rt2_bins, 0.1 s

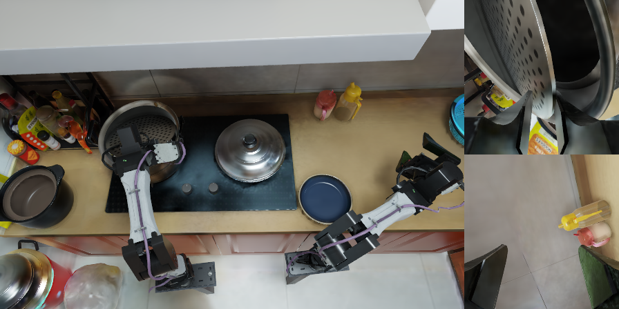R 270 -555 290, 78 -54 -31, -14 32 -93, 86. L 381 334 253, 59 7 -80, -80 -9 -59, 25. Camera -127 23 1152, 46 0 -89, -11 -99 -5

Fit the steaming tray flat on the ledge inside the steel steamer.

0 128 128 128 128 128 128 0 126 128 142 129 118 128 181
